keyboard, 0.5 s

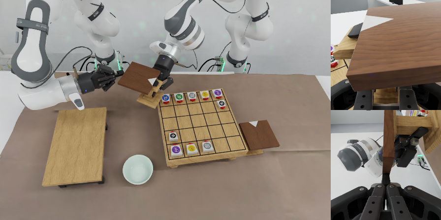R -164 591 606, 89 5 46, -6 100 0, 1. L -50 669 574, -41 37 -83, -90 0 44, 27. Camera 873, 1 81 59, 100 -2 0

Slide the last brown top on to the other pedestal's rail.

R> d29 f2 s12 x1 L> x27
